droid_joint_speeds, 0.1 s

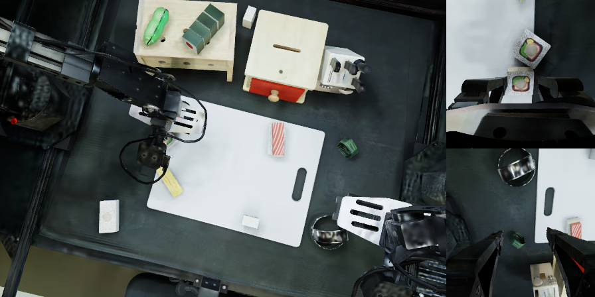R joints 22 -17 29 -1 78 -64, -93 -224 184, 1 0 -100, 5 100 0, 52. L joints 4 7 35 0 47 96, 27 153 25, -1 1 -100, 5 100 1, 36. Camera -106 13 721, 13 3 -99, 21 -98 0

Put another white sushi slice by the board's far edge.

[0.00, 0.00, 0.00, 0.00, 0.00, 0.00, 0.18, 0.07, -0.05, -0.03, 0.00, 0.09, 0.07, 0.59]
